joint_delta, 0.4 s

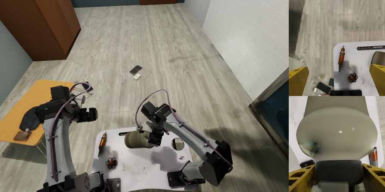R joints 36 80 74 -81 -4 -35, 187 -80 173, 0 9 -100, 95 -32 -3, 64. L joints 13 78 97 -84 7 10, 276 273 296, 43 -2 -90, 1 -100 2, 94. Camera -92 -10 881, 62 -4 -78, -9 -100 -2

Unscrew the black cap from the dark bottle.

R508539675390492493459
